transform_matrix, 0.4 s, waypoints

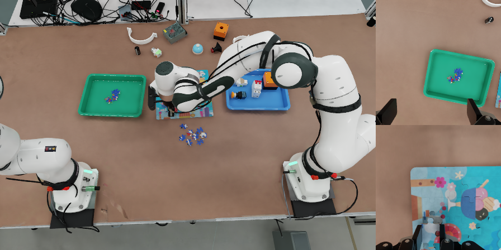R 317 83 28, -1 0 -100, 100 2 -1, 26. L 530 491 506, 0 4 -100, 10 -99 -4, 90. Camera -233 9 1076, 41 0 -91, -4 -100 -1
right matrix: -0.024 1.000 -0.007 0.317 1.000 0.024 0.003 0.083 0.003 -0.007 -1.000 0.028; gripper: 0.026
left matrix: 0.995 0.103 0.003 0.530 0.102 -0.994 0.039 0.491 0.007 -0.039 -0.999 0.506; gripper: 0.090

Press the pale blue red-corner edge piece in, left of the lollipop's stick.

right matrix: -0.020 1.000 -0.005 0.318 1.000 0.020 0.001 0.087 0.001 -0.005 -1.000 0.020; gripper: 0.016
